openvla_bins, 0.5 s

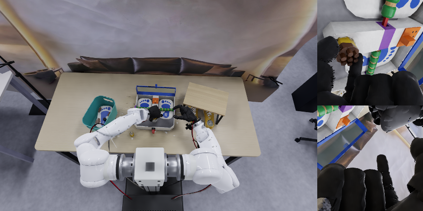R 106 47 1222, -100 0 -1, 0 87 -49, 39, tips -49 -120 198, -28 -166 199, -42 -128 96, -29 -131 86, -8 -124 84. L -31 82 1337, -1 50 87, 74 -57 34, 28, tips -16 134 200, -11 166 186, -28 134 93, -16 135 89, 2 128 78. Camera 1279, 1 -49 -87

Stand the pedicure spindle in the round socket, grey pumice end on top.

128 128 128 128 128 128 115 128 128 128 128 128 128 128 128 128 128 128 128 128 128 128 128 112 101 128 128 128 56 128 128 128 128 128 128 128 128 128 128 128 128 128 128 128
